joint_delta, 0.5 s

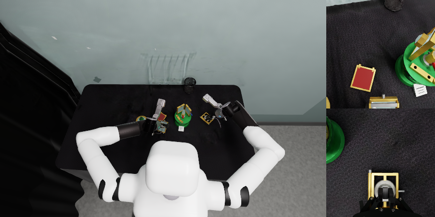R joints 72 47 -93 -69 58 39 27, 545 -257 34, 30 30 -90, 71 -71 0, 10. L joints -67 42 93 -104 -116 22 49, 458 54 67, 47 -26 -84, -32 -94 12, 54. Camera -100 23 1249, 50 3 -87, 5 -100 0

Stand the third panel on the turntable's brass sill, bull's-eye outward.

R504558456467429400581490 L551551503456687406372459
